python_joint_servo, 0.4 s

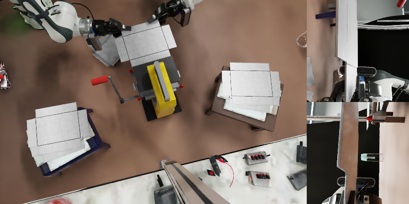R joints 21 12 22 -153 149 105 -89, 316 -35 209, 28 96 3, 3 2 -100, 3. L joints -22 6 -23 -161 -155 104 87, 304 76 207, 36 -93 0, -1 -1 100, 24. Camera 872 -43 1078, -20 5 -98, 23 97 0
right.servo_j([0.373, 0.213, 0.391, -2.671, 2.601, 1.825, -1.559])
right.gripper.move(0.003)
left.servo_j([-0.387, 0.097, -0.398, -2.817, -2.705, 1.809, 1.517])
left.gripper.move(0.024)

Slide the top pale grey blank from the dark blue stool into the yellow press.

right.servo_j([0.371, 0.208, 0.390, -2.678, 2.599, 1.820, -1.559])
right.gripper.move(0.000)
left.servo_j([-0.392, 0.095, -0.390, -2.820, -2.705, 1.800, 1.516])
